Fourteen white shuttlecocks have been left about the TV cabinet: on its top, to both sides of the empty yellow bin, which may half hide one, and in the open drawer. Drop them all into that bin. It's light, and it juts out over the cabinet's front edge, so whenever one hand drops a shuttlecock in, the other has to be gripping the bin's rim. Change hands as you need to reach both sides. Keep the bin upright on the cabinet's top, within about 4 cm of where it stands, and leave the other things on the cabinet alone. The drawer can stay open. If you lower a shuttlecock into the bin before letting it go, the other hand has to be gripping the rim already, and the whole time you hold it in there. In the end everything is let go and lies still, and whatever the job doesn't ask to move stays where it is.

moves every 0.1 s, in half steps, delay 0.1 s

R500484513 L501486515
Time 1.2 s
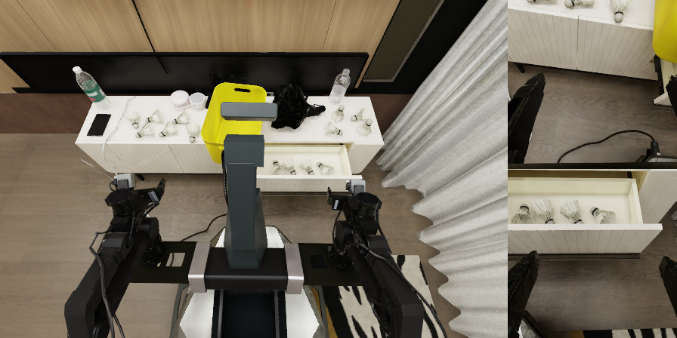C561 R582695334504549587600500495101 L413686337497541591599488508101

R500466525 L502470530
R500444551 L500452561496500501500
R500432570 L501442583
R498440573 L501450585495500502500
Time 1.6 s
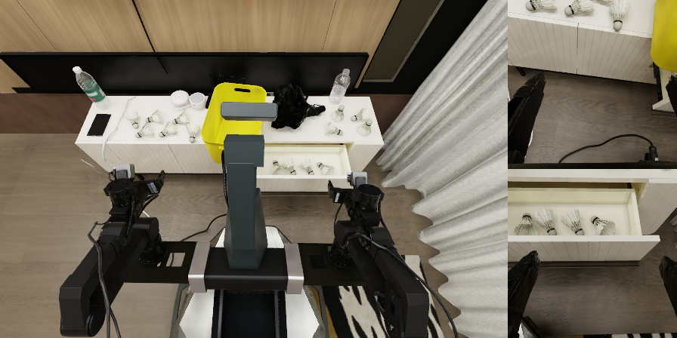C561 R582686342504548588600500496101 L413678347497543590599488509101

R498456567 L498464575496500505500
R500468563498500499500 L490476573496498507500
R498468567 L491480575498498506500
R495472570 L486486578498498506500
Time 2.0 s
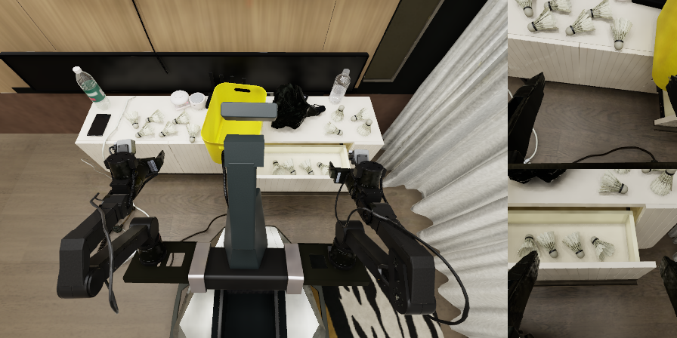C561 R582679353504548588600500496101 L413673359495545589599492510101

R495474572 L486492578496500505500
R492482567499496502500 L478498571496496507500
R487486563499494502500 L482500566
R504490563 L482504566499500504500
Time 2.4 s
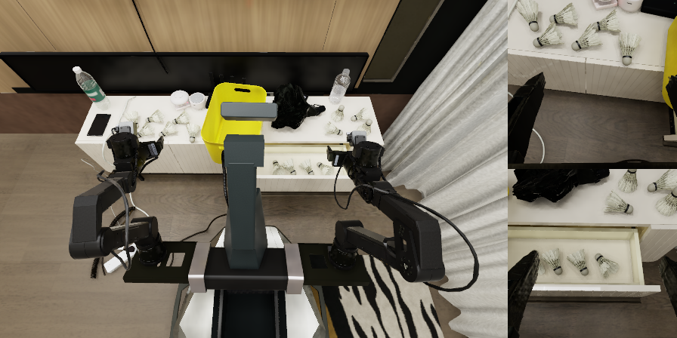C561 R581673367503548588600500497101 L409672374492547588599496511101

R495490566 L478508564498498506500
R495496545 L488506542
R495500539 L488508536
R496500537 L487508538499500502500
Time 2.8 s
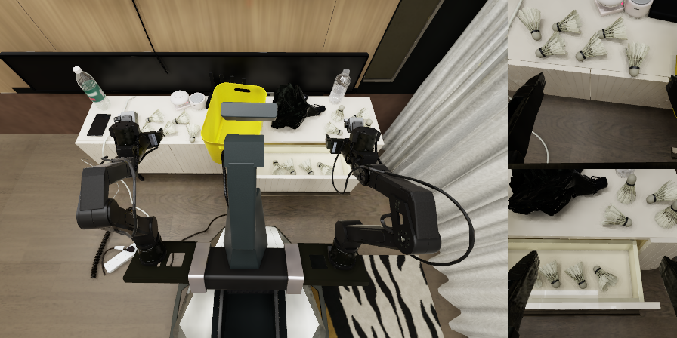C561 R580672375503548588600500497101 L407674382490548587599498512101

R497496541 L485512539
R497500535 L487510532
R497500527 L489504526
R497500520 L493504521
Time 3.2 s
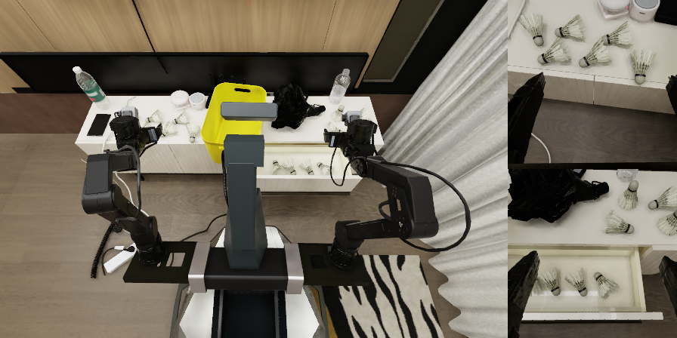C561 R579672382503548588600499497101 L404676388489548587599499513101

R498498518 L494504519
R500496519 L494504517499502502500
R500496519 L494504517
R501496517 L494504517
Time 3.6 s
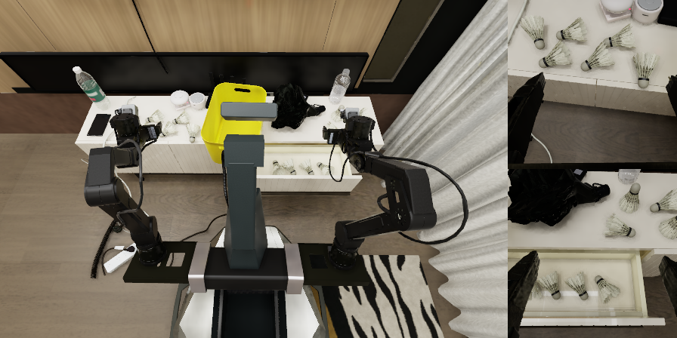C561 R579672385503548587600499497101 L403676391489549587599500512101

R500496513 L495502513
R500496506 L497500509
R501496503 L500498506
R501496503 L501498504
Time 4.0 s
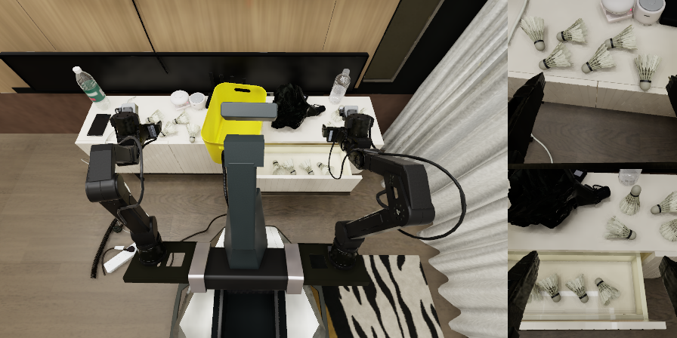C561 R579672387503549587600499497101 L402677393489549587599500512101

R501494503 L501498504
R499494502
R500496500
hold
hold
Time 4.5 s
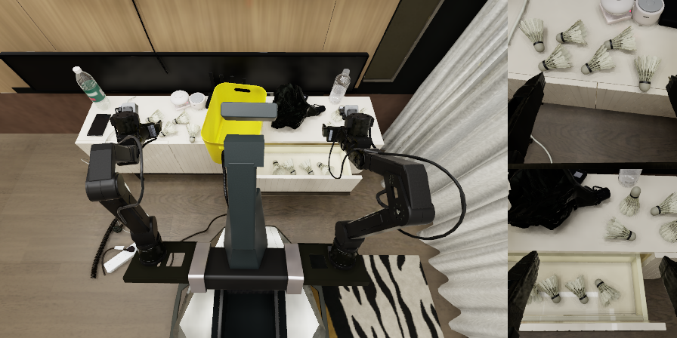C561 R579672387503548588600499497101 L402677393490549587599500512101

hold
R473502504499498504460 L512512515494502498460
R444504509496498505460 L525526527489504496460
R416510510489492509462 L535540533482506496467
R404516510482488511481 L535544533480506495486
